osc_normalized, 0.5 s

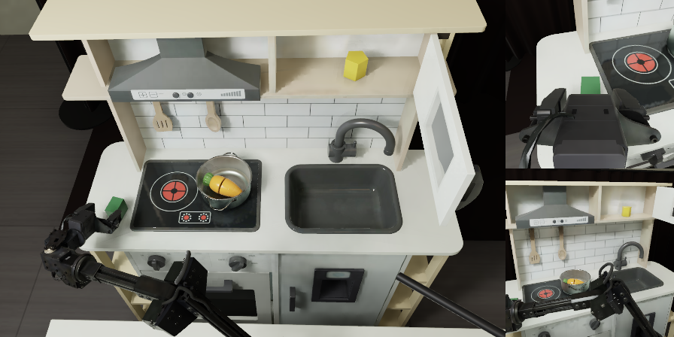R 304 348 56, 86 -26 -45, -30 -95 -2, 51. Camera -200 12 830, 61 3 -79, -2 -100 -5

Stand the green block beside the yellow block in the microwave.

[0.073, -0.014, -0.108, -0.006, -0.015, 0.010, -1.00]
